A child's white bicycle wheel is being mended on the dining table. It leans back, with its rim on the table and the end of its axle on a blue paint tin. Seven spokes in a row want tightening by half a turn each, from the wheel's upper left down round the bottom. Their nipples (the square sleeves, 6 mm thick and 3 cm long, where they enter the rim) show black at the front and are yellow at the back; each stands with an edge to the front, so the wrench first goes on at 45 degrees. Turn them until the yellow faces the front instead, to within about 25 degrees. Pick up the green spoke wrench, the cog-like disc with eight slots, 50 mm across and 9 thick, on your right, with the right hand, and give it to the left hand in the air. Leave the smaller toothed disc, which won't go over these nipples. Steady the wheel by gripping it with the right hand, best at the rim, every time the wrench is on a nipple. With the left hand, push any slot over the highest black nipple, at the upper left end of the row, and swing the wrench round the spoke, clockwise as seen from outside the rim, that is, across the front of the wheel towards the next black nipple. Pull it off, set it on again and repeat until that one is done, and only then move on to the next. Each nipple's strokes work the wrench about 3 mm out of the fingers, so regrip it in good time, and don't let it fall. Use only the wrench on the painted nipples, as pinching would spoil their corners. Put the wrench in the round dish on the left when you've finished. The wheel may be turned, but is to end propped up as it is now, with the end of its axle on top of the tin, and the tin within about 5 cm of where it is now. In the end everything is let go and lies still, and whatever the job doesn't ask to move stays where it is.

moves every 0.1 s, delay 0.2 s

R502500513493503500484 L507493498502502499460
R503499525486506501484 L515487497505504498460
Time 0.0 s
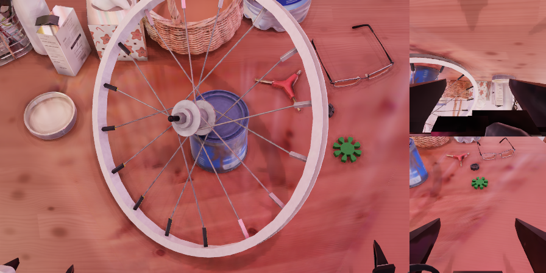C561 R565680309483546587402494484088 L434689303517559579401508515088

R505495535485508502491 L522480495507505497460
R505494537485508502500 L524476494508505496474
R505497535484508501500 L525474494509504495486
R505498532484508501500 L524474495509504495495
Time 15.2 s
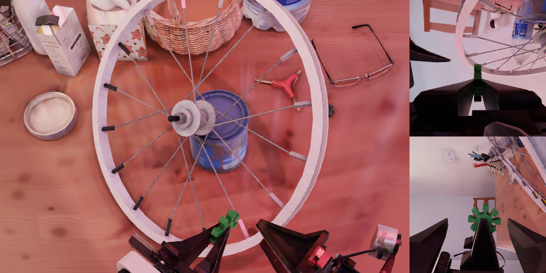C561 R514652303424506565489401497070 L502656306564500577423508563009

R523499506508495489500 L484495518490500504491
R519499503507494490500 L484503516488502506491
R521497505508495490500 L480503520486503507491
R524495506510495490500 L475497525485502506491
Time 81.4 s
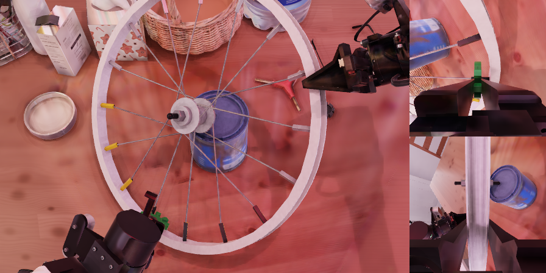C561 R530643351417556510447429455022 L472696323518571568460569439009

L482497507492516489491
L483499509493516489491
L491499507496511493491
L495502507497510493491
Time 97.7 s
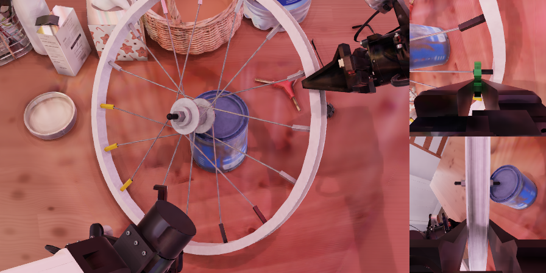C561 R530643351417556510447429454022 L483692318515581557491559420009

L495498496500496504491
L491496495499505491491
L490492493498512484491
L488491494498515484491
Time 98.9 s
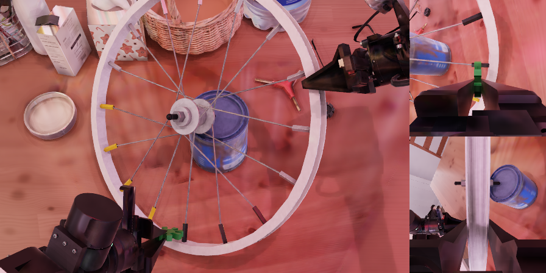C561 R530643351417555509447428455022 L479690315551572546493557418009

L507499500501517480491
L507498500501516480491
L507496499502511487491
L505495498502507493491
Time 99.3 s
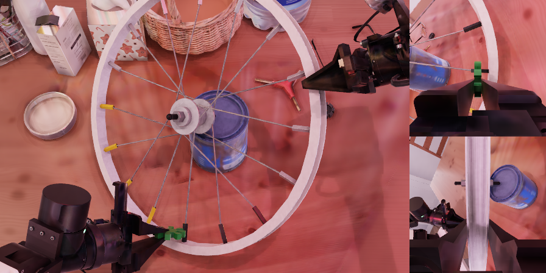C561 R530643351417555509447428455022 L480691316573559534493557418009

L503495498502504497491
L502498498501502498491
L502497499
L502498499
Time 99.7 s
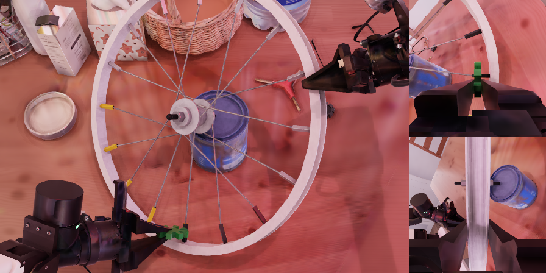C561 R530643351417556509447429455022 L481691316579553530492558419009

L501498498
hold
hold
hold
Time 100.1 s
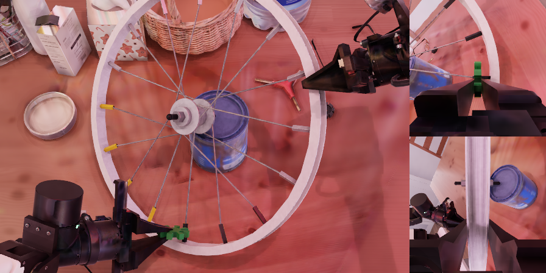C561 R530643351417556509447429455022 L481690316580552530492558419009

hold
L503504502
L506508504
L507507504501496506491
L506504504501491512491
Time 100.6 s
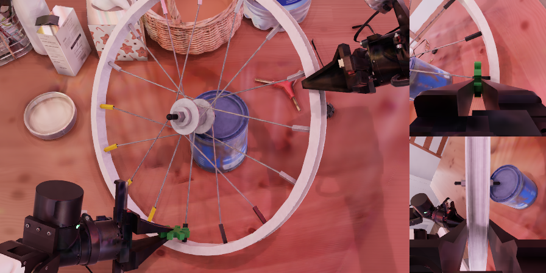C561 R530643351417556509447429455022 L482691316581551529492559419009

L504501503501486517491
L502501501500485518491
L501500499500485518491
L501500499501485518491
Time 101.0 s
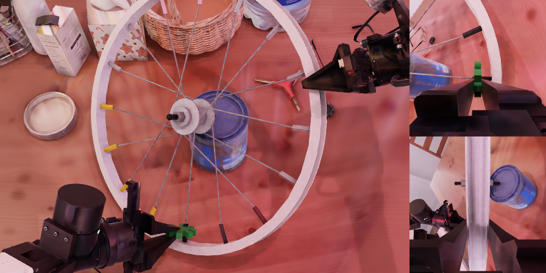C561 R530643351417555509447429454022 L484692317568562539491560420009

L501501499501485518491
L501501500501484518491
L501501500501484518491
L500501500501485518491
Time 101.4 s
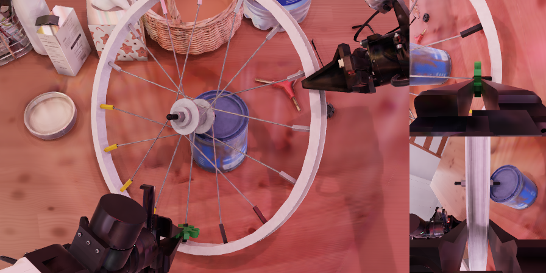C561 R530643351417555509447429454022 L485692317545574550491559420009

L500502500501485519491
L500502500501484519491
L499502499502484519491
L499502499502484519491
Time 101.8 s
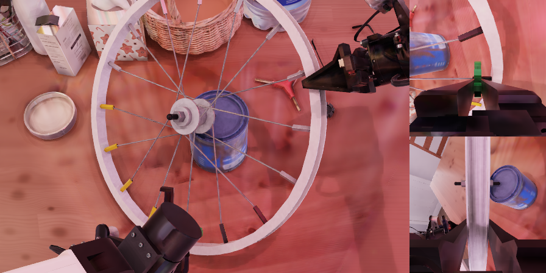C561 R530643351417555510447429454022 L486692317517581556490558419009

L498499497501495505491
L497494495500505492491
L498489490498512485491
L499485490498513484491
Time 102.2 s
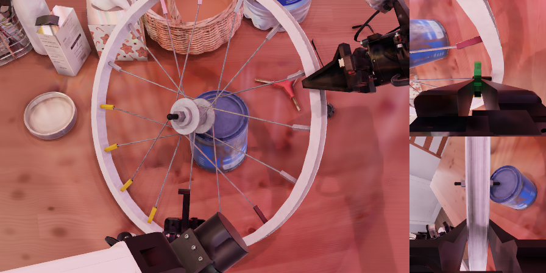C561 R530643351417555510447428455022 L487692317501581559492559419009

L491489495499513484491
L484494499500513484491
L481501504500514484491
L483503507500514484491
